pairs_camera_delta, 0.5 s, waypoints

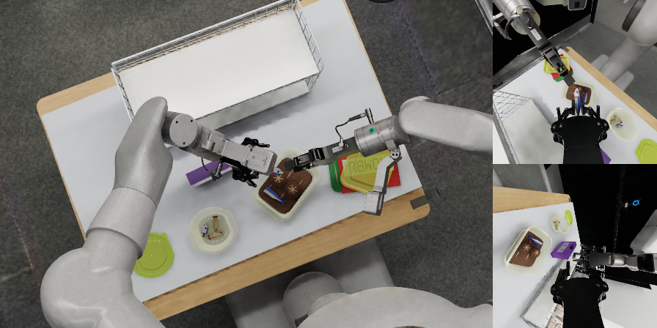R 102 3 1180, -86 31 40, -45 -7 -89, 36. L 35 6 1207, 67 27 69, -31 95 -7, 14. Camera 1378, 0 -8 -100

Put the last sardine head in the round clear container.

R: position x=+1 y=-2 z=+9 rotation rx=-6.1 ry=-2.3 rz=+0.9 grip=+1 | L: position x=+3 y=-3 z=+1 rotation rx=+0.1 ry=-0.1 rz=+0.4 grip=-14
